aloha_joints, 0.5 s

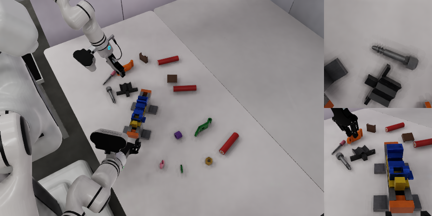R joints -13 93 -138 -105 -137 -14 -205, 254 -83 81, 53 59 -61, 73 -68 -2, 46. L joints -52 -73 159 91 123 48 -86, 366 225 67, 27 -4 -96, -24 97 -10, 22. Camera 115 -540 935, 29 50 -82, 86 -51 0
[-0.913, -1.277, 2.780, 1.595, 2.143, 0.843, -1.507, 0.35, -0.235, 1.617, -2.410, -1.838, -2.397, -0.250, -3.577, 0.73]

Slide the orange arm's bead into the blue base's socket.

[-0.858, -1.224, 2.747, 1.566, 2.206, 0.811, -1.307, 0.36, -0.238, 1.615, -2.411, -1.839, -2.396, -0.250, -3.577, 0.71]
